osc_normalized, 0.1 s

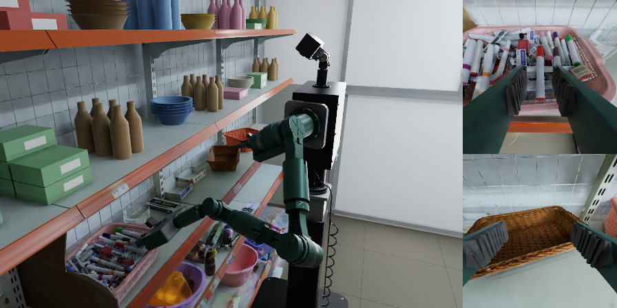R 450 -440 125, 94 4 -33, 3 -100 -3, 80. L 399 614 129, 82 1 -58, 1 -100 0, 29. Camera -225 1396 779, 35 -87 -34, -93 -37 0

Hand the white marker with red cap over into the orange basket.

[0.000, 0.000, 0.000, 0.000, 0.000, 0.000, -1.00, -0.002, -0.008, -0.026, -0.009, 0.036, -0.004, 0.31]
